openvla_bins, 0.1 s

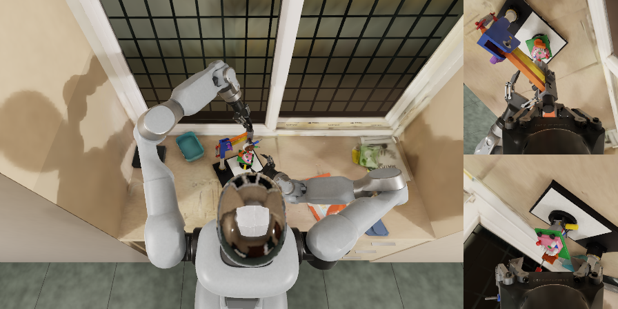R 123 34 1335, -49 -42 77, -61 79 4, 82. L 83 -122 1197, 43 61 67, 43 -79 44, 20. Camera 1309, -2 -50 -86

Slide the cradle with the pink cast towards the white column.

129 127 129 118 122 137 206 128 128 128 128 128 128 0
